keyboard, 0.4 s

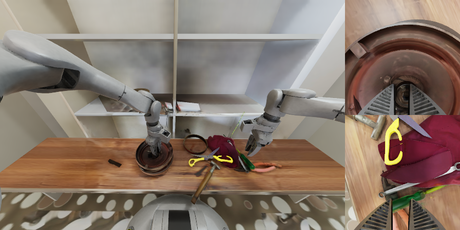R 440 511 391, 0 100 0, 25 0 97, 29. L -99 575 435, 0 100 0, -46 0 -89, 23. Base. Camera 633, 0 55 84, 100 0 0

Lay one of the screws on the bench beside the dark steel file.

L> a1 f3 x7
